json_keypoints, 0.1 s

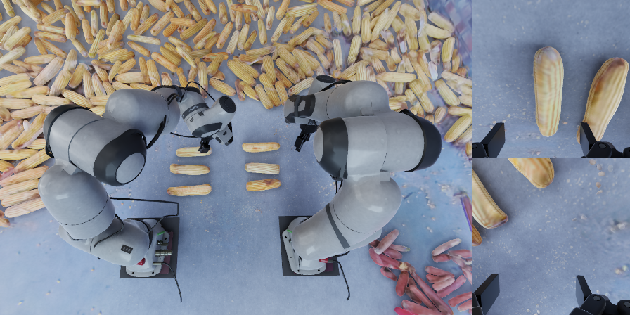R 392 -354 137, -33 2 -94, 73 -62 -27, 78. L 415 119 128, -3 40 -91, -100 -6 1, 77. Camera -9 -48 1165, 32 0 -95, -1 -100 0
{"right": {"points": [431.7, -356.7, 250.5, 356.0, -323.1, 150.7, 428.0, -384.3, 123.9]}, "left": {"points": [418.6, 70.1, 238.1, 366.2, 115.5, 128.8, 463.0, 121.7, 128.0]}}

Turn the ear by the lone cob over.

{"right": {"points": [433.4, -350.2, 261.0, 361.3, -308.5, 161.7, 433.5, -368.0, 132.7]}, "left": {"points": [413.6, 84.5, 194.0, 361.9, 128.5, 83.8, 459.1, 133.9, 83.3]}}
